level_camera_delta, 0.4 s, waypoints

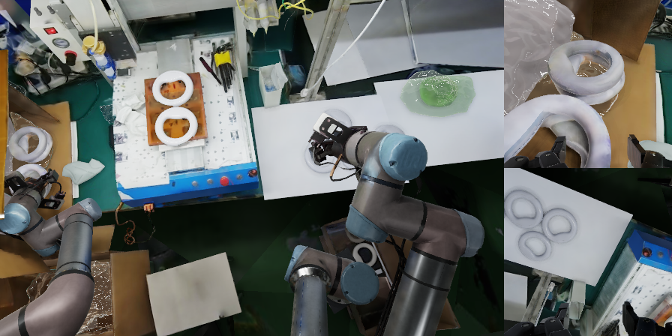R 186 795 303, -23 87 44, -89 1 -47, 60. L -757 1161 305, -29 74 61, 89 -3 45, 67. Camera 1220, 0 96 28, 100 0 0

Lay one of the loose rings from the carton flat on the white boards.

R500500500500500500499 L501505502497500499433
